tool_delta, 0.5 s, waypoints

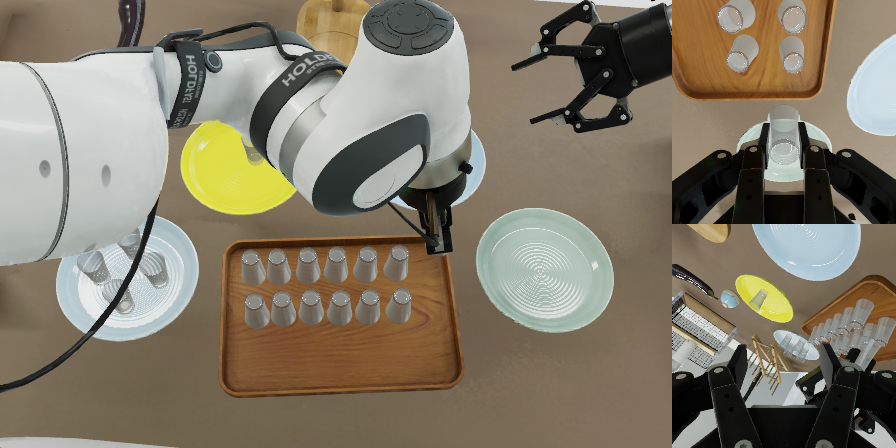R 239 620 522, -77 63 4, 35 48 -81, 62. L 138 715 389, 22 98 1, -4 0 100, 27. Camera 850, 2 87 49, 100 -2 0

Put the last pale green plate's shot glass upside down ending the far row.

R509503480489505512499 L498510527501523500473
